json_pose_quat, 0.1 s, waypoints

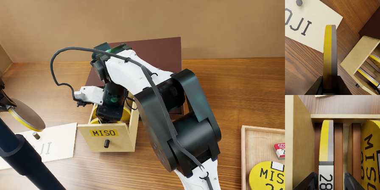R 297 78 153, -3 43 -90, 100 9 1, 26. L 243 312 265, 34 -12 -93, 69 -64 34, 12. Camera -116 -201 700, 66 24 -71, 18 -97 -16
{"right": {"position": [0.297, 0.078, 0.153], "rotation": [0.160, -0.658, -0.719, -0.154], "gripper": 0.026}, "left": {"position": [0.243, 0.312, 0.265], "rotation": [0.127, 0.895, 0.405, 0.134], "gripper": 0.012}}

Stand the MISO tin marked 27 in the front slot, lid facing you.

{"right": {"position": [0.295, 0.078, 0.151], "rotation": [0.160, -0.659, -0.720, -0.147], "gripper": 0.000}, "left": {"position": [0.243, 0.313, 0.264], "rotation": [0.128, 0.897, 0.401, 0.133], "gripper": 0.000}}
